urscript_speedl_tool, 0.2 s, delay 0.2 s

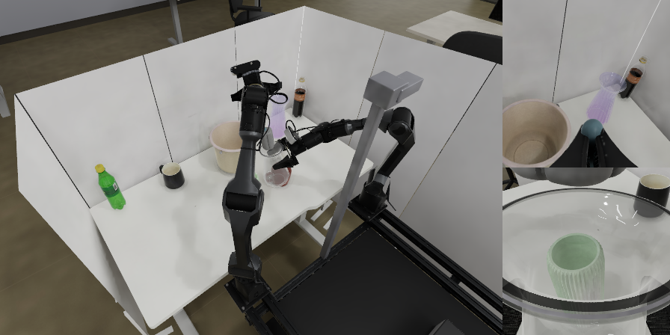R 85 807 815, -87 44 -22, -22 5 97, 76. L 14 507 826, 2 44 90, 97 -23 9, 2. Camera 1049, 0 72 69, 100 0 0

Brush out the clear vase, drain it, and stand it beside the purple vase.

speedl(in_tool([0.038, 0.114, -0.016, -0.39, 0.07, -0.03]), a=5) # right
rq_move(163) # right
speedl(in_tool([-0.079, -0.086, -0.061, 0.04, -0.14, -0.36]), a=5) # left
rq_move(255) # left
